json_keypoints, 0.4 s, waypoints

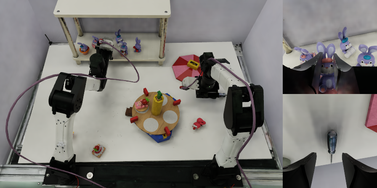R 381 -332 65, 16 -13 -98, 99 -1 16, 50. L 611 185 155, 98 -10 17, -7 -98 -21, 22. Camera -178 -6 942, 53 1 -85, 1 -100 -1
{"right": {"points": [361.9, -316.8, 182.9, 346.6, -331.5, 59.7, 415.3, -332.6, 71.0]}, "left": {"points": [493.7, 197.3, 134.8, 609.9, 164.7, 150.7, 612.7, 205.5, 159.3]}}

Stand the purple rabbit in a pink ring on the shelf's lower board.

{"right": {"points": [361.9, -316.8, 183.1, 346.6, -331.5, 60.0, 415.6, -332.5, 71.3]}, "left": {"points": [513.4, 200.6, 140.2, 628.6, 171.7, 163.6, 630.7, 202.3, 170.2]}}
